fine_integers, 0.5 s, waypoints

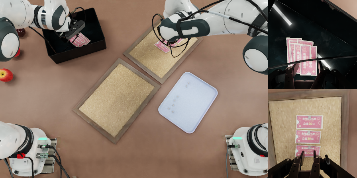R 545 -159 60, 0 0 -100, -69 -73 1, 29. L 591 384 32, -2 2 -100, -76 65 3, 59. Camera -91 12 1038, 34 1 -94, 0 -100 -1
54511,-15855,5958,29141,-11589,-34,2917,59067,38394,3155,13120,-28390,-375,5916

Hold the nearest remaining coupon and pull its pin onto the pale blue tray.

54517,-15851,5956,29144,-11588,-46,2917,60080,37628,4096,12779,-28709,-63,5902
